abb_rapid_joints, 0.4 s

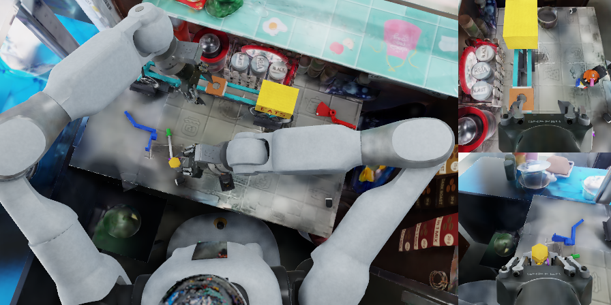R joints 42 56 -89 125 94 -25 3, 320 101 166, 10 66 -74, 99 -14 1, 30. L joints 126 70 -78 -75 -66 12 67, 502 -5 235, -14 -37 -92, -94 35 0, 67. Camera 160 -41 1182, 17 -1 -98, -6 -100 0
T_ROB_R: MoveAbsJ [42.1,55.7,-88.9,125.4,94.1,-25.4,3.4], vmax, fine, tool0;
T_ROB_R: g_MoveTo 29.8;
T_ROB_L: MoveAbsJ [125.7,70.2,-78.3,-75.0,-66.0,11.9,67.2], vmax, fine, tool0;
T_ROB_L: g_MoveTo 67.2;

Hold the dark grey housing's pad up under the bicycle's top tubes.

T_ROB_R: MoveAbsJ [49.4,47.7,-92.4,129.4,95.3,-26.2,-0.3], vmax, fine, tool0;
T_ROB_R: g_MoveTo 16.4;
T_ROB_L: MoveAbsJ [123.9,65.1,-77.4,-85.3,-65.1,11.7,63.1], vmax, fine, tool0;
T_ROB_L: g_MoveTo 58.8;
